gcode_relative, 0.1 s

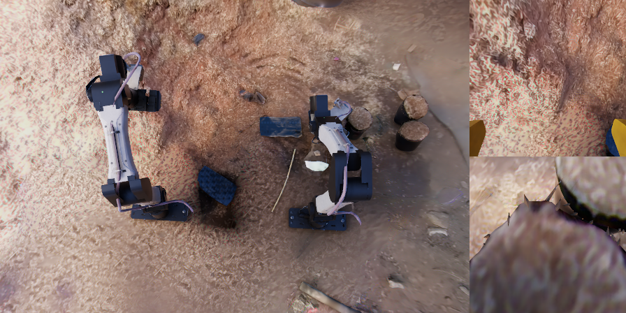R 331 -329 93, 42 -48 -77, -70 -71 6, 78. L 274 325 308, 46 -2 -89, -1 -100 1, 94. Camera -260 -5 1227, 37 2 -93, 6 -100 0

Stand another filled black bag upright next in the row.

T1 G91 G1 X1.1 Y0.6 Z1.3 A0.1 B-0.4 C0.0 S72.0
